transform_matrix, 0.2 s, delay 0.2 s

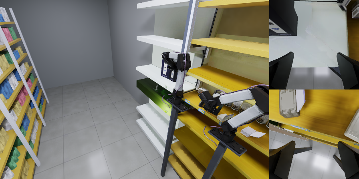R 118 -2 69, 80 32 -50, 30 -95 -13, 87. L 190 504 220, 83 -2 -55, 0 -100 4, 87. Camera -804 -465 719, 39 78 -49, 89 -45 0
right matrix: 0.517 0.298 0.802 0.118 0.044 -0.946 0.323 -0.002 0.855 -0.131 -0.502 0.069; gripper: 0.087
left matrix: 0.554 0.001 0.833 0.190 0.031 -0.999 -0.019 0.504 0.832 0.036 -0.553 0.220; gripper: 0.087

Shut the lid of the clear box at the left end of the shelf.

right matrix: 0.489 0.339 0.803 0.145 -0.009 -0.919 0.394 0.043 0.872 -0.200 -0.447 0.054
